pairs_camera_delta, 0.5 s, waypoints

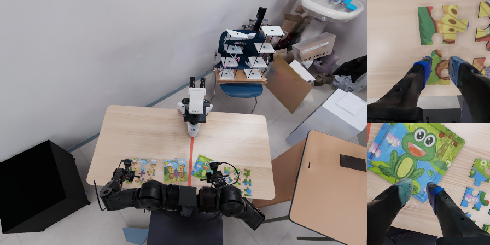R 170 307 1220, -8 -4 100, 99 -15 7, 20. L -341 338 1281, 2 28 96, 99 13 -6, 20. Camera 1319, 1 -46 -89

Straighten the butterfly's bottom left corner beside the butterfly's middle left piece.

R: position x=+0 y=+0 z=+0 rotation rx=-0.1 ry=+0.0 rz=+0.0 grip=+1 | L: position x=-4 y=+2 z=+9 rotation rx=+0.5 ry=-0.6 rz=-0.3 grip=+1
